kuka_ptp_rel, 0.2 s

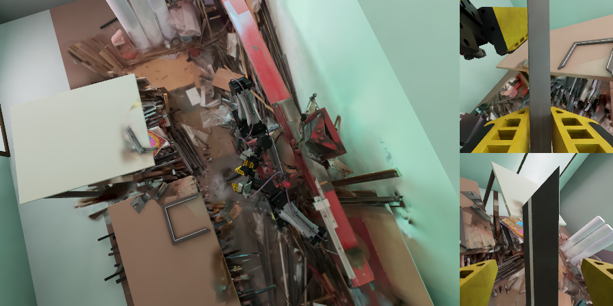R joints 114 53 48 -9 -25 -41, -194 -38 307, -74 63 -22, 44 70 56, 80. L joints -88 63 37 5 47 42, -110 -16 231, -71 -66 -24, -53 73 -44, 16. Camera -248 -97 1397, 7 17 -98, 93 -36 0

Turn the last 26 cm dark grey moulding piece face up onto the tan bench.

R: PTP_REL {A1 -0.15, A2 0.01, A3 0.08, A4 -0.03, A5 -0.14, A6 -0.03}
R: GRIP(80.2)
L: GRIP(0.0)
